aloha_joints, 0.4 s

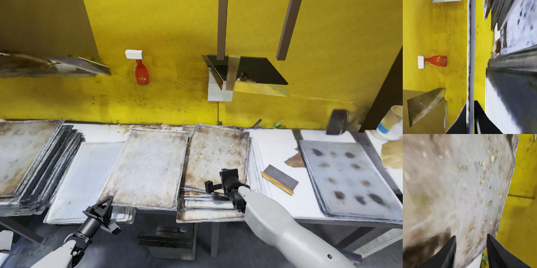R joints -18 -21 46 84 59 -27 23, 659 -27 122, 83 18 -52, 51 11 85, 31. L joints -9 47 -20 -74 -52 -17 -38, 544 436 126, 93 -37 2, 2 -1 -100, 6. Torso joints -100. Base. Camera 157 60 858, 71 1 -70, -1 -100 -2
[-0.156, 0.828, -0.342, -1.284, -0.910, -0.297, -0.660, 0.06, -0.316, -0.364, 0.805, 1.458, 1.035, -0.474, 0.403, 0.35, -0.100, 0.000, 0.000, 0.000]

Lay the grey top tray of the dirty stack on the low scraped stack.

[-0.171, 0.862, -0.315, -1.208, -0.886, -0.355, -0.716, 0.00, -0.420, -0.284, 0.801, 1.278, 1.018, -0.415, 0.396, 0.36, -0.100, 0.000, 0.000, 0.000]
